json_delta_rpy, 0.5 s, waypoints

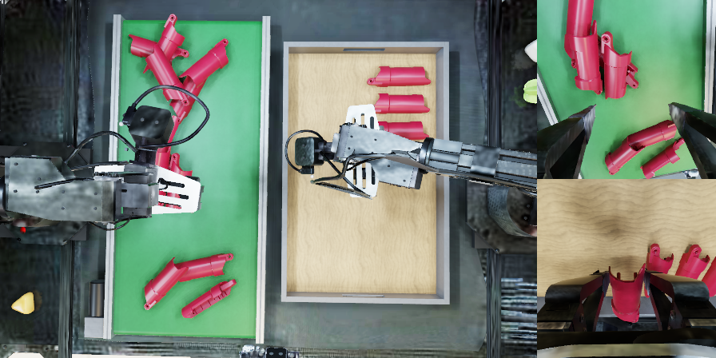R 80 -171 82, 2 -32 -95, 100 2 1, 37. L 15 179 191, 10 -6 -99, -14 -99 5, 64. Camera 10 -1 885, 3 3 -100, 2 -100 -3

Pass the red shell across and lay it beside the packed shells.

{"right": {"position": {"x": 0.6, "y": -14.8, "z": -35.9}, "rotation": {"roll": -2.4, "pitch": 0.7, "yaw": -1.4}, "grip": 0.00}, "left": {"position": {"x": -0.9, "y": 6.0, "z": -9.3}, "rotation": {"roll": 2.2, "pitch": -0.7, "yaw": -1.7}, "grip": 0.98}}
